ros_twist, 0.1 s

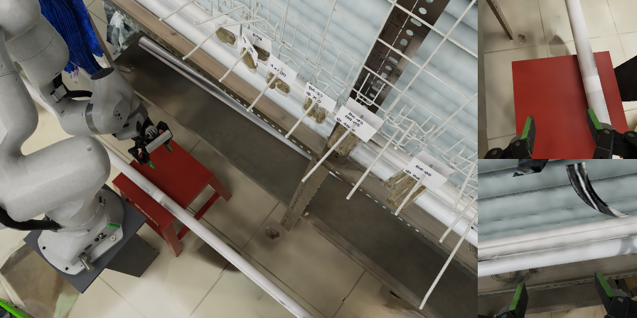R 348 -547 682, 83 0 -55, -1 -100 -2, 88. L 252 386 94, -11 -52 -85, -99 6 9, 70. Camera 58 -85 1443, 24 20 -95, 63 -78 0

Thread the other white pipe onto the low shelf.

right_twist: {linear: {x: 0.000, y: 0.000, z: 0.000}, angular: {x: 0.00, y: 0.00, z: 0.00}}
right_gripper: {position: 0.088}
left_twist: {linear: {x: -0.160, y: 0.042, z: -0.041}, angular: {x: -0.20, y: 0.24, z: 0.16}}
left_gripper: {position: 0.070}
